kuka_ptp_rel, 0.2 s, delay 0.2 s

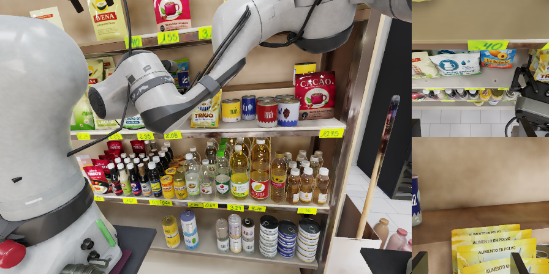R joints 12 71 73 -108 -140 54 121, 479 190 140, 95 -30 -10, -30 -95 0, 77. L joints 4 -64 5 -147 1 110 7, 325 361 388, 46 -1 -89, 0 -100 1, 88. Camera -195 -13 242, 90 21 -38, 18 -98 -10

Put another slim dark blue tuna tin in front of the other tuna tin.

R: PTP_REL {A1 1.18, A2 -0.02, A3 -1.01, A4 2.68, A5 -1.75, A6 2.81, A7 -1.55}
R: GRIP(76.7)
L: GRIP(88.4)
